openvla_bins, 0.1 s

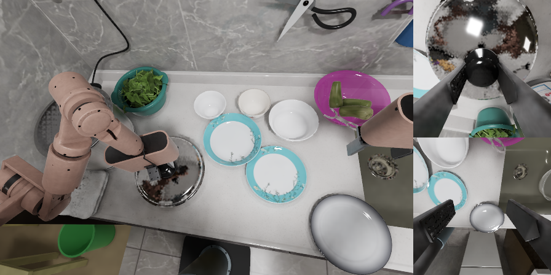R 367 29 435, 12 36 93, 98 7 -16, 82. L -133 87 611, 13 35 93, -96 27 4, 46. Camera 684, -14 -40 -91

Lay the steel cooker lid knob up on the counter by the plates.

128 128 128 128 128 128 254 128 133 130 126 129 131 107
